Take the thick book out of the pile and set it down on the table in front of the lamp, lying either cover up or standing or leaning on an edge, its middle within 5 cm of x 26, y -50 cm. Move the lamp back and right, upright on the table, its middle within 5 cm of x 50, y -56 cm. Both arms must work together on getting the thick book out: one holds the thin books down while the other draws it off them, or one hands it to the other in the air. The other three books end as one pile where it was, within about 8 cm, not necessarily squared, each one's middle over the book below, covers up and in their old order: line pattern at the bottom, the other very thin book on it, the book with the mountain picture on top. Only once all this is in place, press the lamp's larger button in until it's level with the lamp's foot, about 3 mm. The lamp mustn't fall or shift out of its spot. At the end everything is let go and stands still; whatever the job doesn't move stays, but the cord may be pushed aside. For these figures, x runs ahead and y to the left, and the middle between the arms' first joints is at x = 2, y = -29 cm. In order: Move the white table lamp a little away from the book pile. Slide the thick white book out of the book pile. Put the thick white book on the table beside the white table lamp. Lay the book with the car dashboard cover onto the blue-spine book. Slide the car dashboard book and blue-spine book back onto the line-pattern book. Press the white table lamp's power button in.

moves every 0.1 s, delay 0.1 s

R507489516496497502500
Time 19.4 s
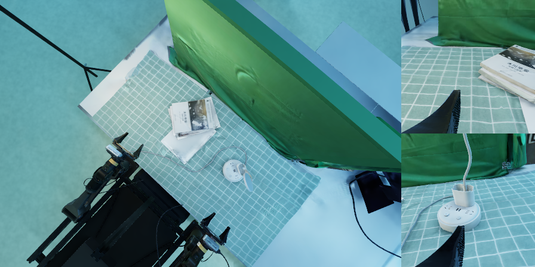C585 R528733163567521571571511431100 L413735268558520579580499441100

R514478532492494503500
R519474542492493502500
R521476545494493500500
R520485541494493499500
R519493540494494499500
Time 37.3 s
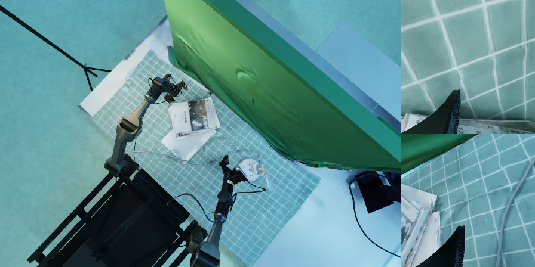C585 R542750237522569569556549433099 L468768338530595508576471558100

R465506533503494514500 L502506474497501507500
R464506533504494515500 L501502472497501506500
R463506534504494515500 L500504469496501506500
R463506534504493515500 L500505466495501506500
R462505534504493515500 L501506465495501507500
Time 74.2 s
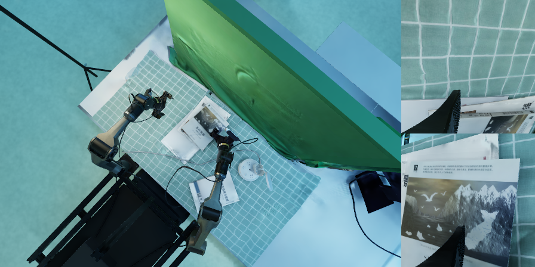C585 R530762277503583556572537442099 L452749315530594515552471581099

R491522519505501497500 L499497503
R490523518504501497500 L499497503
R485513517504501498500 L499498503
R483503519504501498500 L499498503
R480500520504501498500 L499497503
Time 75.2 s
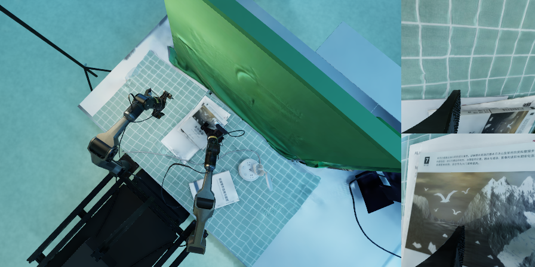C585 R517771288506581559573536442100 L452749316530594515552471581099

R462501519 L499498503
R461501519 L499498502
R473500513 L500498502
R485500506 L499498502
R503495497 L499498502
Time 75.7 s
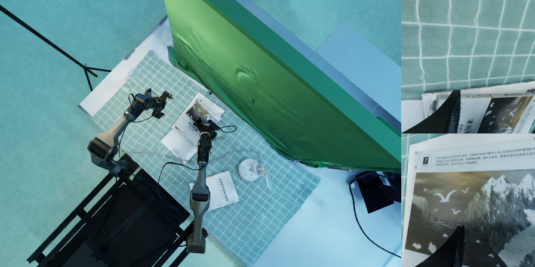C585 R508771293507581559574536443100 L452749316530594515552471581099

R514491492 L500498502
R517490491 L499498502
R516485494 L499498502
R515480498 L500498502
R512476500503501499500 L500498502
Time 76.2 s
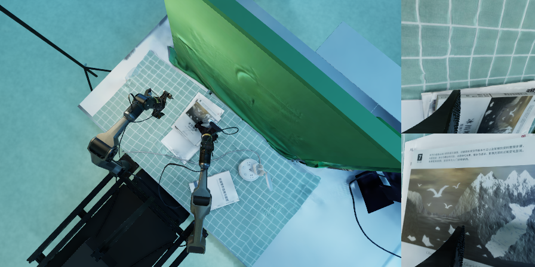C585 R510770290504582557573536443100 L452749316530594515552471581099

R509475501503501499500 L499498502
R508476502504501499500 L499498502
R509476504504501499500 L500498502
R509475505505501499500 L499498502
R510476504505500499500 L499498502
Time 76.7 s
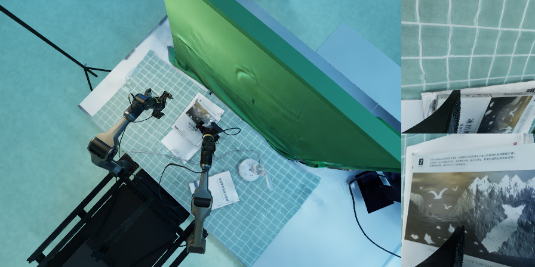C585 R511766288505583556573536442100 L452749316530594515552471581099

R509477504505500499500 L500498502
R508479504504500499500 L500498502
R507482504504501499500 L499498502
R506484505504501499500 L499498502
R506486505505501499500 L500498502
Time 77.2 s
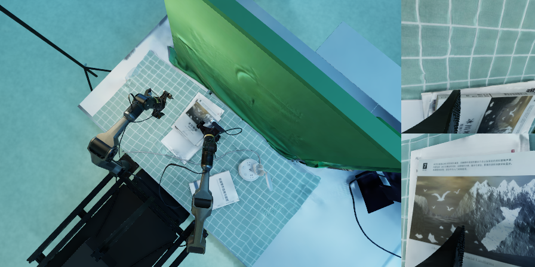C585 R512763288504583556573536442100 L452749316530594515552471581099

R506486505505501499500 L500498502
R506487505505501499500 L499498502
R506487506505501499500 L499498502
R506487506505501499500 L500498502
R506487506505501499500 L500498502
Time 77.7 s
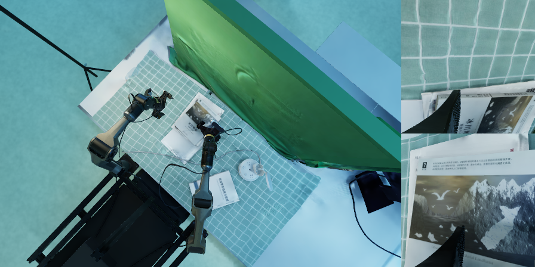C585 R512763288504583556573536442100 L452749316530594515552471581099

R506486506505501499500 L499498502
R506486506505501499500 L500498502
R506487506505501499500 L500498502
R506487506505501499500 L499498502
R506487506505501499500 L499498502
R506487506505501499500 L500498502
R506486506505501499500 L500498502
R506488506505501499500 L500498502
R505490505504501499500 L499498502
R503493504 L499498503
R503494503 L500498502
R503494503 L500498502
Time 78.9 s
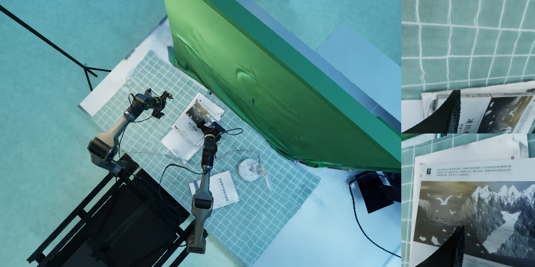C585 R513761289505581558573537443100 L452749316530594515552471581099

R502494503 L500498502
R502495502 L500498502
R502494502 L500498502
R502495503 L500499502
R502495503
R502496502
R502496502
R514494492499501498487
R525492482496501496487
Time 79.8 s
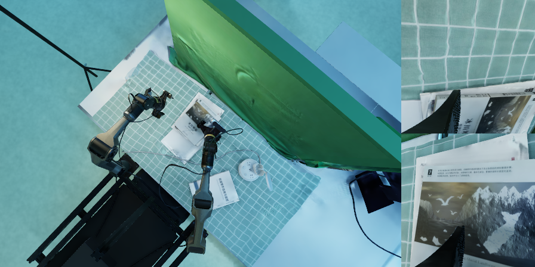C585 R513760289505581558573537443097 L452749316530594516552470580099

R534489475494501495492
R529491480495501495500
R528494476495500495486
R528496472494500495486
R531496468494499494492
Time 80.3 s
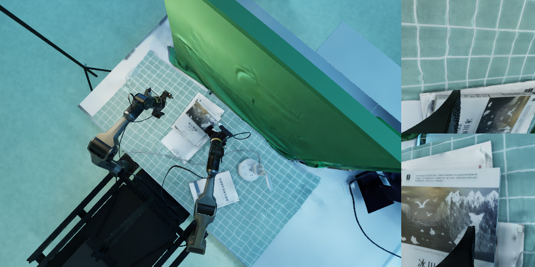C585 R523757280509584553574531440078 L452749316530594516551470580099

R526494476496499495500
R527494475496499495486
R527494473496499495486
R530495468495499494492
R525496475496499495500
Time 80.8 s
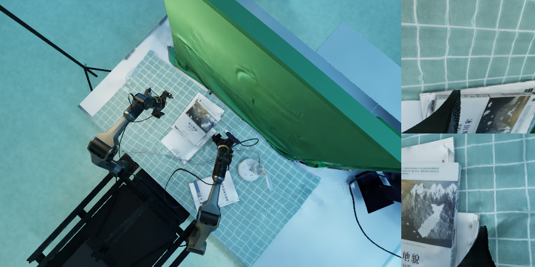C585 R533756269512588546575522438060 L452749316530594516551470580099

R526497475496499495485
R527498472495498496485
R530499466494498496492
R524500473495499496500
R522502472495499497485
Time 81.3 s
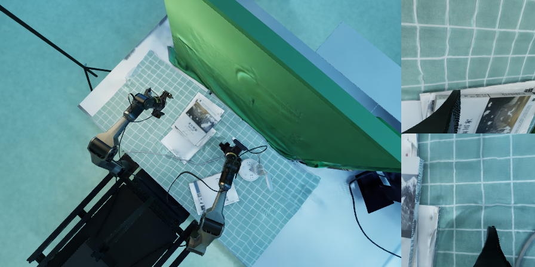C585 R544755257516590541577515438046 L452749316530594516551470580099

R522503469494499497485
R526504464493498497492
R522503471495499497500
R521504470494498498485
R520506467494498498485
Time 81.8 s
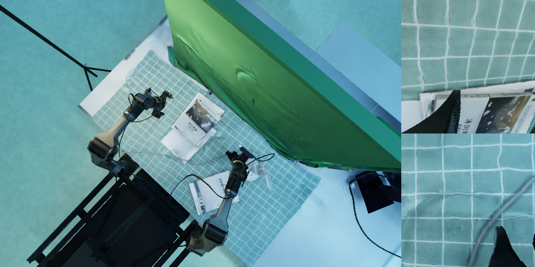C585 R553756245517592535578509438028 L452749316530594516551470580099

R523507464493498498492
R519507470494499499500
R515506474495498499484
R511506477496498499484
R510506478496498499495
